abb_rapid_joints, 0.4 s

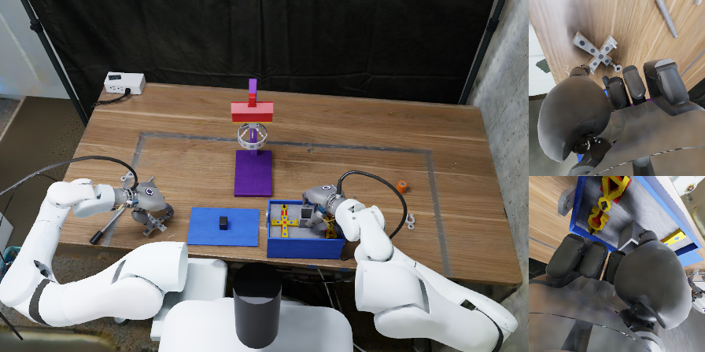R joints -65 -60 -26 -153 -49 -39 45, 371 -85 140, -2 35 -94, -100 -6 0, 37, tips 9 -137 240, 13 -188 243, 17 -136 140, 37 -141 133, 51 -143 120. L joints 77 63 -14 -91 58 -58 -2, 368 364 41, 1 0 -100, 82 -58 0, 31, tips -37 143 238, -36 182 239, -8 145 143, 13 145 141, 30 153 122. Camera -339 -14 1292, 59 5 -81, 9 -100 1
T_ROB_R: MoveAbsJ [-65.0,-60.0,-25.7,-153.3,-49.1,-39.4,44.7], vmax, fine, tool0;
T_ROB_R: g_MoveTo 36.8;
T_ROB_R: Set_thumb [8.9,-136.7,239.5];
T_ROB_R: Set_index [12.7,-188.0,243.5];
T_ROB_R: Set_middle [16.8,-136.0,139.7];
T_ROB_R: Set_ring [36.6,-140.5,132.6];
T_ROB_R: Set_little [51.0,-143.0,119.8];
T_ROB_L: MoveAbsJ [76.7,62.7,-13.8,-91.1,57.9,-58.4,-2.3], vmax, fine, tool0;
T_ROB_L: g_MoveTo 30.6;
T_ROB_L: Set_thumb [-37.4,143.3,237.5];
T_ROB_L: Set_index [-35.7,182.4,238.7];
T_ROB_L: Set_middle [-7.9,144.7,142.7];
T_ROB_L: Set_ring [12.5,144.7,140.7];
T_ROB_L: Set_little [29.7,152.7,122.1];

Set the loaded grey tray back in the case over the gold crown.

T_ROB_R: MoveAbsJ [-65.8,-59.7,-26.7,-151.7,-49.2,-38.5,42.6], vmax, fine, tool0;
T_ROB_R: g_MoveTo 0.0;
T_ROB_R: Set_thumb [8.9,-136.6,239.5];
T_ROB_R: Set_index [12.8,-187.5,243.3];
T_ROB_R: Set_middle [16.8,-136.0,139.6];
T_ROB_L: g_MoveTo 29.3;
T_ROB_L: Set_thumb [-37.6,143.0,237.6];
T_ROB_L: Set_index [-35.5,181.8,238.6];
T_ROB_L: Set_ring [12.6,144.7,140.8];
